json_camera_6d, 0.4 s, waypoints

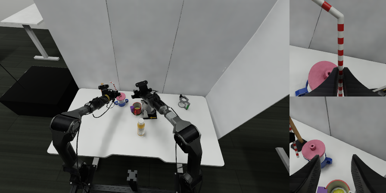R -51 -43 901, -47 -30 83, 87 -34 36, 38. L -213 -31 972, 32 -33 89, 91 -14 -38, 5. Camera 938, 3 -63 -77
{"right": {"position": [-0.051, -0.043, 0.901], "rotation": [-0.178, -0.892, -0.416, 0.866, -0.343, 0.365], "gripper": 0.038}, "left": {"position": [-0.213, -0.031, 0.972], "rotation": [-0.252, -0.933, -0.256, 0.915, -0.144, -0.377], "gripper": 0.005}}

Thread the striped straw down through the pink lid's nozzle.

{"right": {"position": [-0.053, -0.040, 0.905], "rotation": [-0.186, -0.892, -0.413, 0.864, -0.348, 0.363], "gripper": 0.039}, "left": {"position": [-0.202, -0.067, 0.979], "rotation": [0.109, -0.734, -0.671, 0.756, 0.499, -0.424], "gripper": 0.000}}
